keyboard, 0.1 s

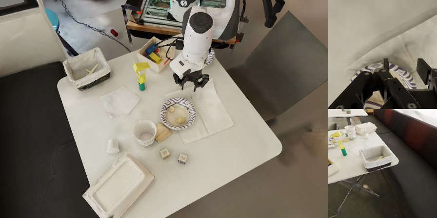R 104 802 508, -1 100 -3, 99 1 -16, 48. Camera 890, 0 89 45, 100 0 0

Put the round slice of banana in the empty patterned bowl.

> a4 s11 q2
